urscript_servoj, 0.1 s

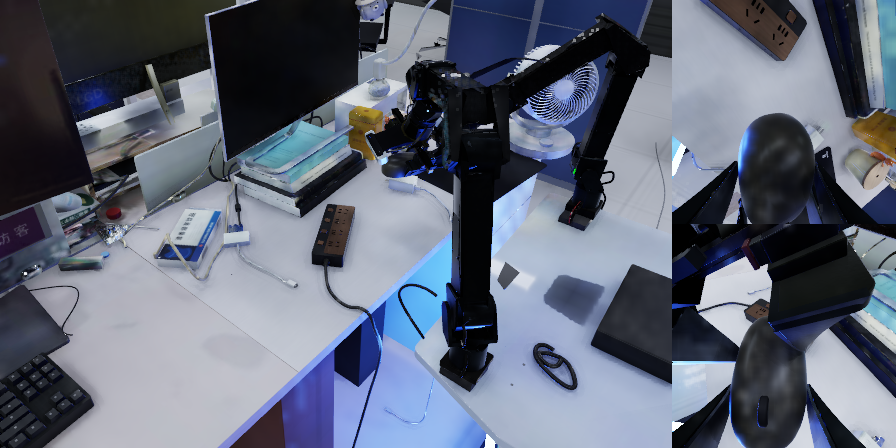R joints 29 85 47 6 -31 -19, 316 -23 151, 36 80 -48, 91 -42 -1, 59. L joints -46 105 96 -58 -12 -107, 327 15 161, 36 -13 -92, 83 -41 39, 60. Camera -193 900 742, 50 -63 -59, -78 -63 1
servoj([0.5052, 1.4777, 0.8178, 0.1067, -0.5398, -0.3310]) # right
rq_move(83) # right
servoj([-0.8007, 1.8386, 1.6743, -1.0053, -0.2145, -1.8738]) # left
rq_move(82) # left

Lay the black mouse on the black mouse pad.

servoj([0.5053, 1.4777, 0.8165, 0.1096, -0.5395, -0.3300]) # right
rq_move(202) # right
rq_move(180) # left
